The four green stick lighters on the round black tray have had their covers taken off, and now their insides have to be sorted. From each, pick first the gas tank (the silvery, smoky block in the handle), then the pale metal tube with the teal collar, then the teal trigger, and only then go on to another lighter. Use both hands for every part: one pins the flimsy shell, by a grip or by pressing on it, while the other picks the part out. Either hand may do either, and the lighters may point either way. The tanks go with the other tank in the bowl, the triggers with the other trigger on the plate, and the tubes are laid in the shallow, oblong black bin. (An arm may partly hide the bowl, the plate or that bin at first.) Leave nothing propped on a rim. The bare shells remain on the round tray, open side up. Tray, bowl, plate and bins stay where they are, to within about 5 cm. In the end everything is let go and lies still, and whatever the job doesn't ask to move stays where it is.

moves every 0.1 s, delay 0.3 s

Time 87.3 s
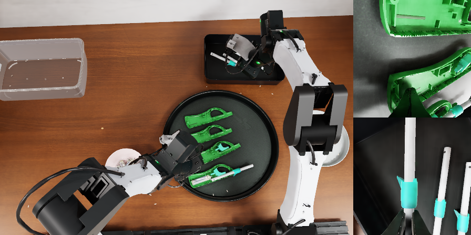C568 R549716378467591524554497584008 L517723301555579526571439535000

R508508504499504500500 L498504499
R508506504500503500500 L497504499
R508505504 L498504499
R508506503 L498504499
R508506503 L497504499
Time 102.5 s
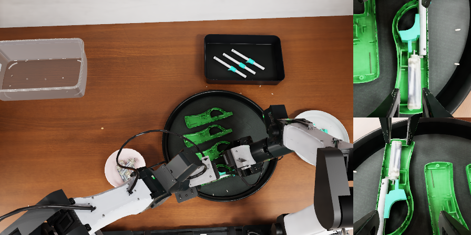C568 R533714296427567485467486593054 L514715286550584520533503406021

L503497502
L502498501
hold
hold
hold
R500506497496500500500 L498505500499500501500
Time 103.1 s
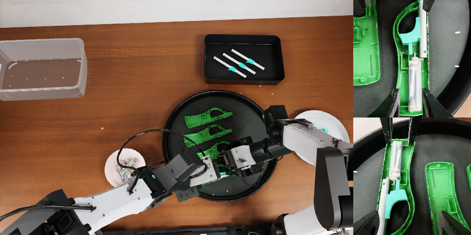C568 R533714296427567485467486593054 L515715287551584520533503406021

R500511495493500499500 L496510500499501503500
R500513494492500499500 L496511500499501503500
R500511495493500499500 L496510500499501503500
R500509496494500500500 L497508500
R500508497495500500500 L497507500499500502500
R500507497495500499500 L497507500
R500506498496500500500 L497507501499500502500
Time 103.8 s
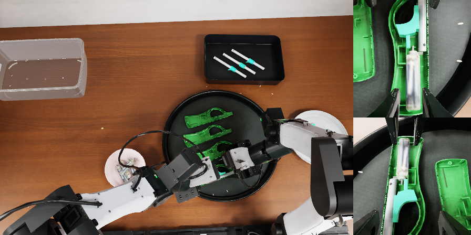C568 R532719294428565479467494594054 L514718286547586518533502405021

R500506500497500500500 L497506501
R499506502497500500500 L497506501
R499504504 L498503501
R499502505 L498503501
R499500506 L498503501
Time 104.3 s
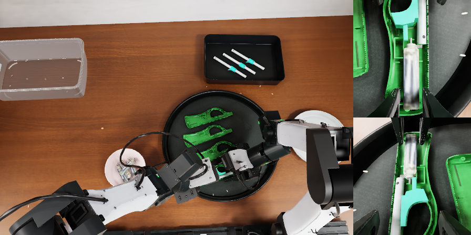C568 R533722292428564474467500594054 L513721285545588516533501405021

R499499506 L497502501
R499499506 L497502501
R500499506 L497502501
R500499506 L498502500
R500499505 L497503499
R500499503 L497503498
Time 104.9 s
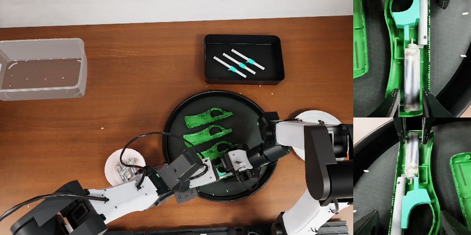C568 R532722291428564474466501594054 L513721286546587517532501405021

L497503498
L497503498
L497503498
L498502499
L498502499
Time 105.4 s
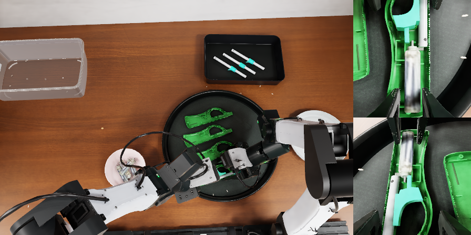C568 R532722293428564474466500594054 L513721286546587517532501405021

L498502499
L498501499
L498501499
L499501499
hold
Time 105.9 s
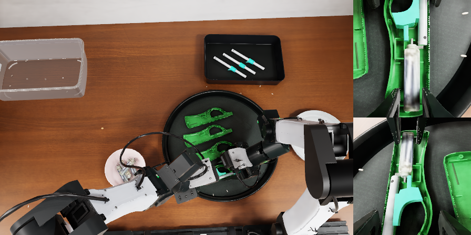C568 R532722293428564474466500594054 L513721285546587517532501405021

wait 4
R500500500500500499484 L499501499499500501486
R500500500500500500484 L499501500499500501486
R500500500500500500492 L500500500500500500494
L501499501500500500495
L501499501500500500495
L501499501500500500495
R500500500500500500506 L500495501501500499490
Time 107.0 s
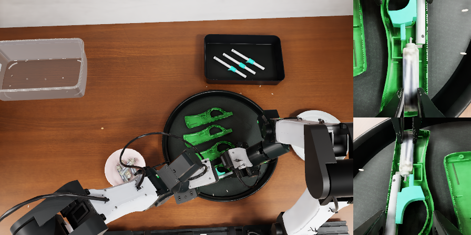C568 R532722293428564474466500594043 L513721285545588516532501405013

L499491500502500497490
L497480500505500494504
L495471500507499491500
L482462504509495491490
L469460507509492493490
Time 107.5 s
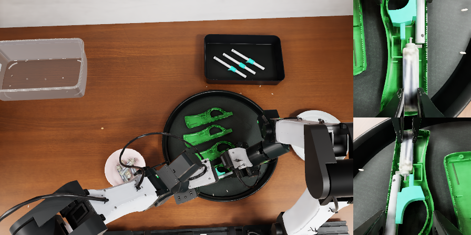C568 R532722293427564474467500594043 L512720285546587517532501405013

L462461513509488495504
L461465518509486497500
L456473518508484499490
L453477517508482501490
L448480513508480501504
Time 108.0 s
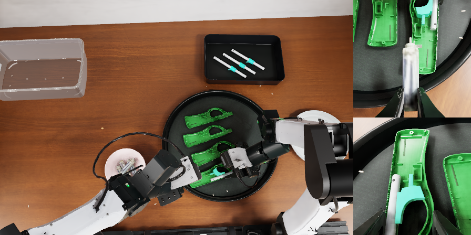C568 R532722293427563474467500594042 L499707286549582529544505410013

L445481511509479501500
L440489507506476503490
L437497503504474505490
L451512501490480511504
L465522500478486515500
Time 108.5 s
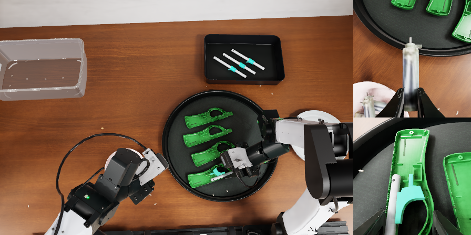C568 R532722293427564474466500594042 L475701289536582545568510427013

L482525503473494515490
L492516511477497512490
L498508515486499508504
L500504516493500506500
L500497515500500503490
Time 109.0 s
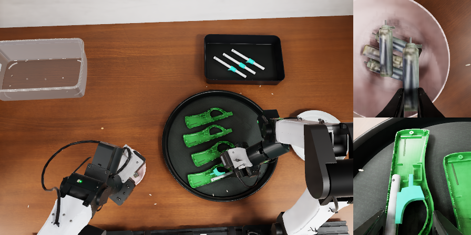C568 R532722293428564474466500594042 L461713284512598516579500439013

L500493514503500502490
L500493511504500501504
L499493511505500501500
L499493511505500501490
L499494511504500502490
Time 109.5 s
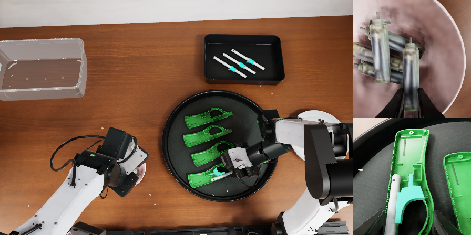C568 R532722293428564474466500594042 L461716285508599506580497439013

L500494510504500501504
L500494509504500501500
L501496505503500500490
L501497504
L502498503502500499504
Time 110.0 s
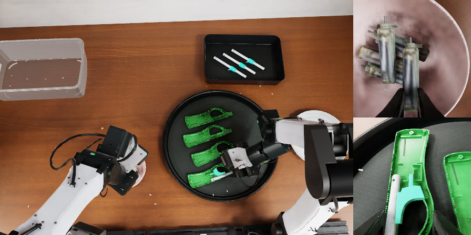C568 R532722293428564474466500594042 L461715287507599508580499440013

L502498503
L501498502501500499490
L501499501
L501499501500500500504
hold
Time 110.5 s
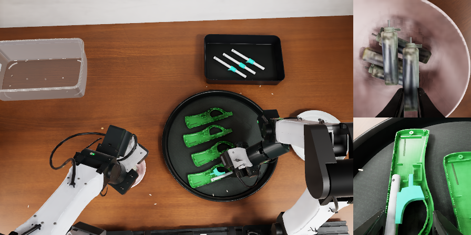C568 R532722293428564474466500594042 L461714288507599509580500440013

L500500500500500500490
hold
L500501499500500500504
R500500500500500500514 L500501499500500500514
R500499500500500500509 L499500499500500500511
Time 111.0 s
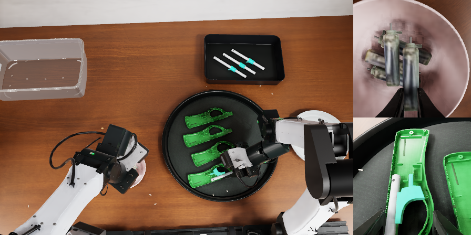C568 R532722293428564474466500594042 L461714288507599509580500440013

R500496500502500500500 L499493499506500498506
R499492500504500500500 L500486499511500496500
R500484500508500501500 L501479496519498493500
R500478500512501501500 L502480491522495490500
R508477500515502497500 L512481490523491482500
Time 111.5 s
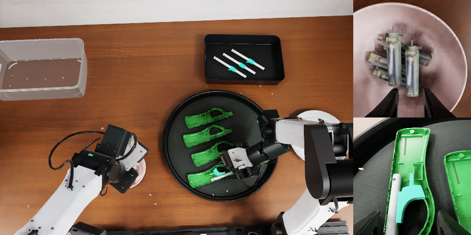C568 R532722293428565474466500594052 L461710290510598518580503440024

R516479501516503493500 L522482490521489476500
R522484502516503488500 L540490487506488470500
R525489501515504485500 L554497486491487466500
R527493500513504483500 L560509486476483467500
R528495499511504482500 L560517485466479470500
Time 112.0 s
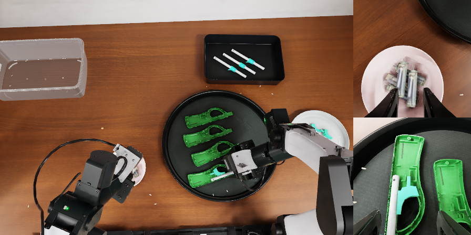C568 R537713294433574492467480592052 L471695290533575557585502447024

R530497500509505482500 L558521485460475474500
R532499500508506482500 L559514488461472475500
R526506499501506486500 L563512492461469477500
R519513497494505491500 L564517492460467480500
R511516496490503495500 L551530491462468488500
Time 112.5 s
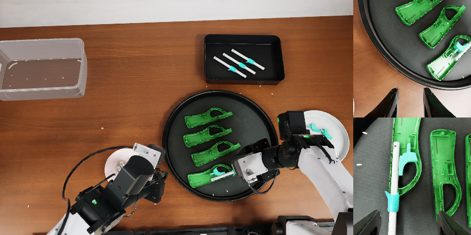C568 R546709296449586507466472590052 L494700287548578540587462470024

R505514496490502497500 L537539491465470494500
R502506500495501499500 L520537493474478499500
R501499504 L510530495482487502500
R501496505 L505516496489493502500
R500496506 L505507496494497500500
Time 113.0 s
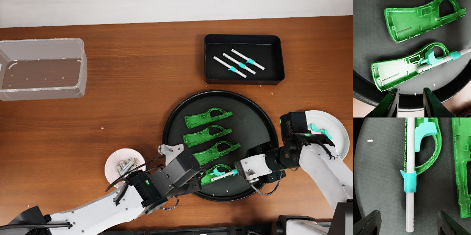C568 R550715294456590499467485593051 L513712285547585524583448520024

R500496505 L503503496496498499500
R500496505 L502504495496499500500
R500496504 L502504495497500500500
R500497503 L502504495497500500500
R500498502 L502504496
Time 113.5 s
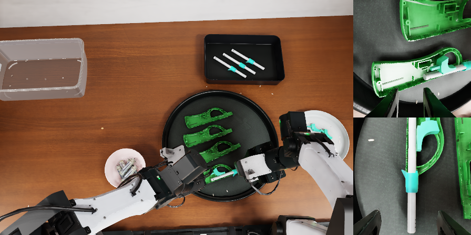C568 R550715294456590499467485593051 L514715285545587521582450528024

L501503497
L501501499
hold
hold
hold
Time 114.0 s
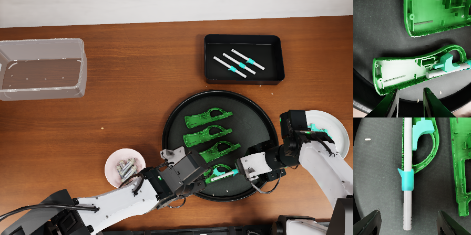C568 R550714295456590500468484593051 L514716284545587519582451530024

hold
R499505500495501500473 L501507503500502503476
R499509501492502500473 L501512506500503504476
R499512500491502500487 L501513506500503505494
R498511499492501500500 L499512504500503504500
R498510499493500500500 L499509504500502504500
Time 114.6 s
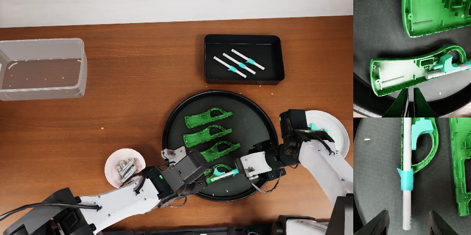C568 R550715295456590497469488594025 L515717285544588518583453530000

R498509499494499500500 L498509503499502503500
R498508499495498500500 L498507503500501503500
R497508498495498500500 L495507501500501503500
R496508497495498500500 L494507500500501503500
R496507497496497500500 L493507500500501503500
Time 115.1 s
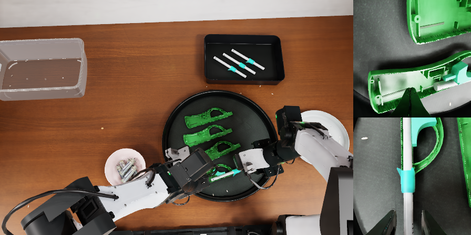C568 R550719295456589489470497595024 L516722285540590515585457529000

R496505497497498500500 L493506501
R497503498 L494504501
R497502497 L494504501
R497502497 L494504500
R497502497 L494504501
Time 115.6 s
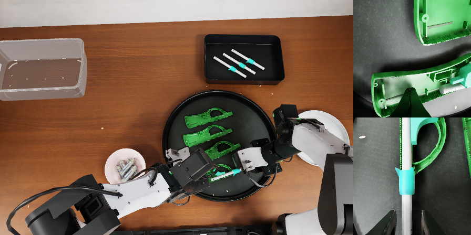C568 R550721296456588485470501595024 L516723285539591514586459530000

R498502497 L494504500
R499502498 L494504500
L495504500
L495504499
L496503499
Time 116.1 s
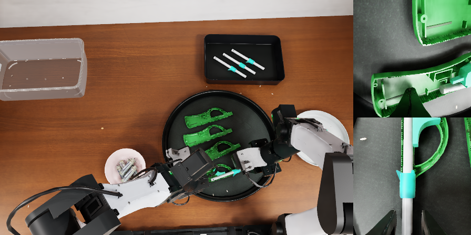C568 R549721295456588484469502595024 L515723285539591515587459528000

L496503498
L496503498
L496503498
L497503498
L497503498
L497503498
L497503498
L497503498
L497503498
L497503498
L497503498
L497503498
L497502498
R500500499500499500481 L497502498
R500500499500499500481 L497503498
R500500500500499500493 L497503498
L497503498
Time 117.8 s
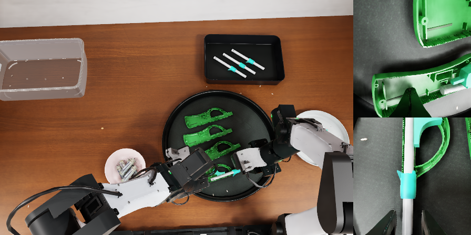C568 R549721295456588484469502595012 L515723285539591515587459528000

L497503498
L497502498
L497503498
L497503498
L497502498
L497502498
L497503498
L497503498
L497502498
L497502498
L497503498
R500495500503500500500 L497502498
R500491500506500500500 L497502498
R501481500513500500500 L497503498
R501473500519501500500 L497502498
R502469518518507500500 L497503498
R503469536513512500500 L497503498
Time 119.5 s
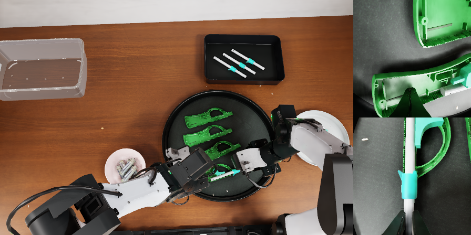C568 R549718295456589490467495594008 L515723285539591515587458528000

R504475558505520501500 L497502498
R506476577501526502500 L497503498
R507482583496531503500 L497503498
R508485584495533504500 L497503498
R508485585496535505500 L497503498
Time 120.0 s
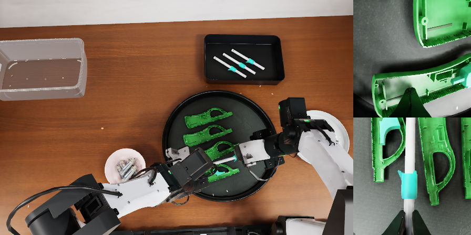C568 R550709310456590506477483596008 L515723285539591515587458528000

R509485585497536506500 L497503498
R510485585498536507500 L497503498
R510485585498536508500 L497503498
R511488585499536509500 L497503498
R512491585499535510500 L497503498
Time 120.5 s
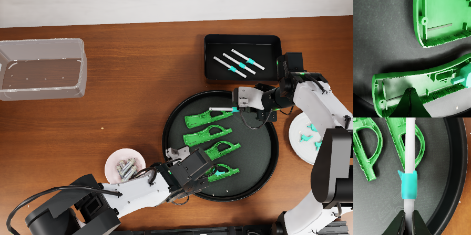C568 R550706344457588518512486598007 L515723285539591515587458528000

R512504576497532510500 L497502498
R512517568495530510500 L497502498
R512526544492524509500 L497503498
R511528526492519507500 L497502498
R510517515494513505500 L497503498
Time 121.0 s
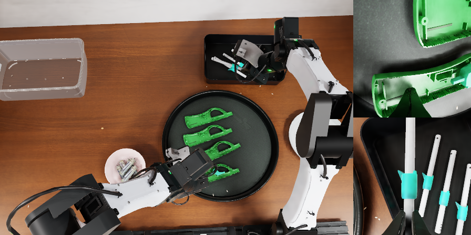C568 R552711378458585531549492587007 L515723285539591515587458528000

R510507512498509503500 L497503498
R509497511500507502500 L497503498
R509493509501506502500 L497503498
R509493509502506502500 L497502498
R509493508501505502500 L497503498
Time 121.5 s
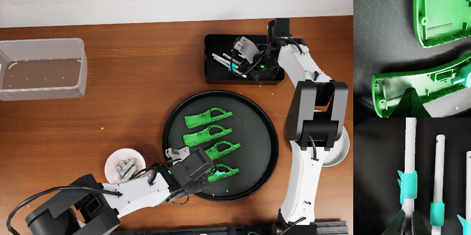C568 R552720380458586528557501582007 L515723285539591515587458528000

R509493508501505502500 L497503498
R509494507501505502500 L497503498
R508495506501504501500 L497502498
R504496504 L497503498
R501496503 L497503498
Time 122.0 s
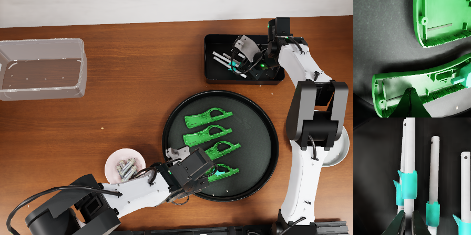C568 R553719382458586530559501581007 L515723285539591515587458528000

R499498502 L497503498
R499498501 L497502498
R499498501 L497502498
L497502498
L497502498
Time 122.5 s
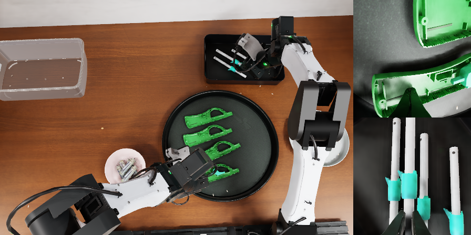C568 R555719382458586531561501579007 L515723285539591515587458528000

L497502498
L497503498
R499499500500500501516 L497502498
R499499500500500501516 L497503498
R499490500502500500510 L497502498
R499481500503500500500 L497503498
R496466486502503501500 L497503498
R493451472501507503500 L497503498
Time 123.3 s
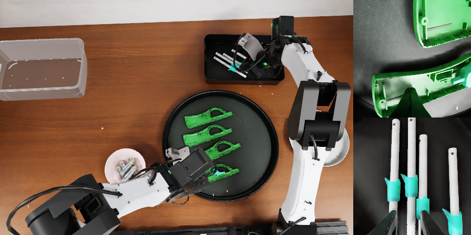C568 R555718383458585531561501579023 L515723285539591515587458528000

R487451448496512504500 L497503498
R483460432492516505500 L497502498
R477481418486519506500 L497503498
R475496413482520505500 L497502498
R477503411481522504500 L497503498
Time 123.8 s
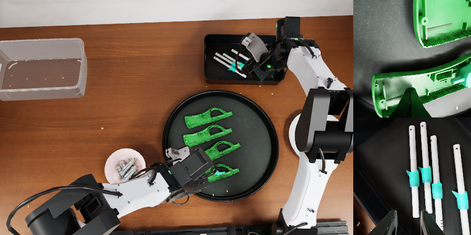C568 R552705366458585533569507572023 L515723285539591515587458528000

R479503413483522503500 L497503498
R481502414486521503500 L497502498
R482502414488520503500 L497503498
R482505413491517503500 L497503498
R482507413493514504500 L497503498
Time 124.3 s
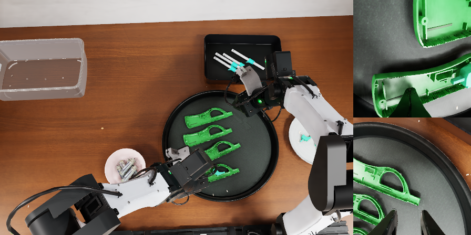C568 R542705334458587524581524553023 L515723285539591515587458528000

R484512421495509503500 L497503498
R487516430496506503500 L497503498
R492524454491503498500 L497503498
R496529473487501494500 L497502498
R501525486489501493500 L497503498
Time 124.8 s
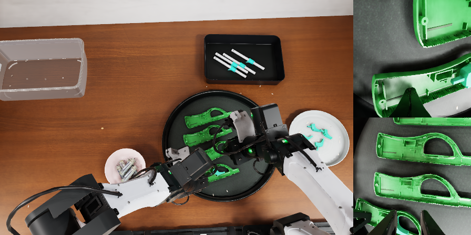C568 R532706301454585523584534543023 L515723285539591515587458528000

R503514492495501495500 L497503498
R503505497500501497500 L497502498
R503504497 L497502498
R503504497 L497503498
R503504497 L497503498
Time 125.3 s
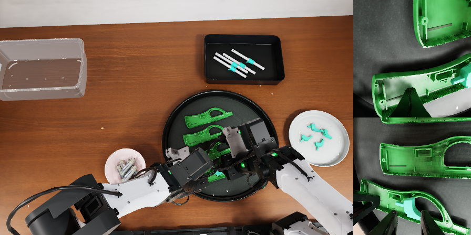C568 R530712295456589514585536538023 L515723285539591515587458528000

R503504497 L497503498
R503503497 L497503498
R503503497 L497503498
R502502497 L497503498
R501501497 L497503498
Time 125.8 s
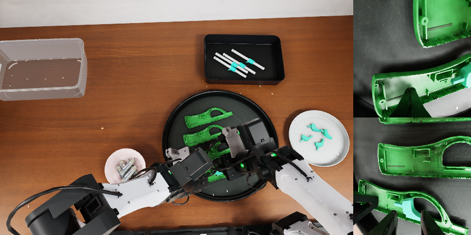C568 R531712295458590514586534538023 L515723285539591515587458528000

L497503498
L497503498
L497503498
L497503498
R495506498496499499500 L497503498
